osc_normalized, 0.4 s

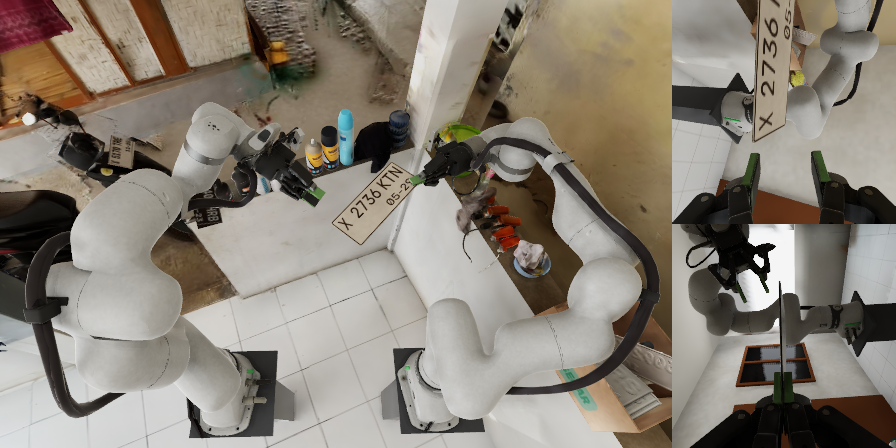R 444 -249 383, -45 89 -3, 1 -3 -100, 4. L 363 16 432, -49 -79 -38, -20 -32 92, 50. Camera -138 -30 1186, 49 0 -87, -2 -100 -1

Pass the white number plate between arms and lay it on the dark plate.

[0.000, 0.005, -0.001, -0.003, -0.002, 0.004, 1.00, 0.000, 0.000, 0.000, 0.000, 0.000, 0.000, -0.11]
